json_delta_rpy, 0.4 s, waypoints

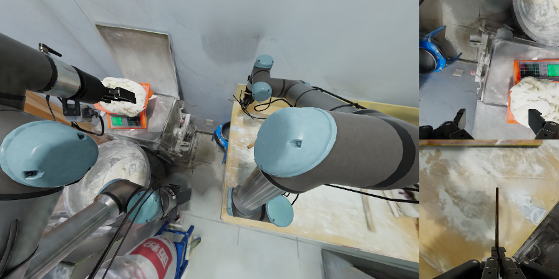R 581 -215 112, 0 0 -100, -51 86 0, 4. L 363 338 412, 46 0 -89, -1 100 0, 88. Camera 70 14 754, 39 1 -92, 2 -100 0

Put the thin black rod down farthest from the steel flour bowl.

{"right": {"position": {"x": -34.9, "y": -144.1, "z": 5.6}, "rotation": {"roll": 0.1, "pitch": 0.1, "yaw": -17.7}, "grip": 0.00}}
